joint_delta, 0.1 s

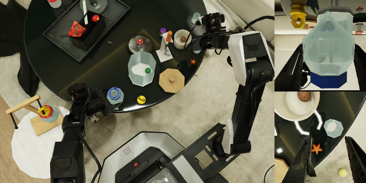R joints -27 125 -70 9 0 -1, 398 -534 99, 39 -19 -90, -43 -90 1, 43. L joints -35 155 -117 11 -42 -141, 423 -88 96, 1 -82 -57, 100 2 0, 66. Camera 167 -18 992, 23 -17 -96, -59 -81 0

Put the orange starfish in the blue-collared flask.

R511500514518499501499 L500500500500500500486
